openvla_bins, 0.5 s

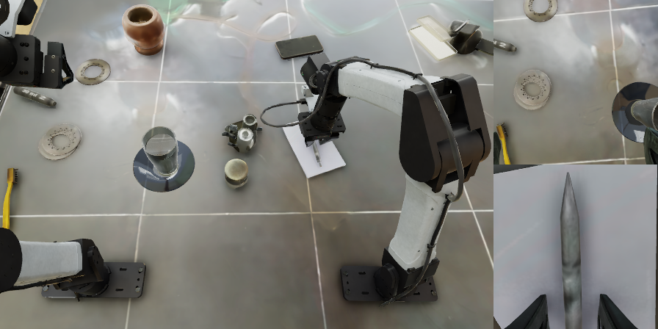R 176 -61 828, -4 47 88, 99 -13 11, 35. L -346 -150 518, -4 -4 100, 100 5 5, 98. Camera 720, 4 -46 -89

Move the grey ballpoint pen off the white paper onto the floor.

128 128 128 129 128 128 0 128 128 128 128 128 128 255
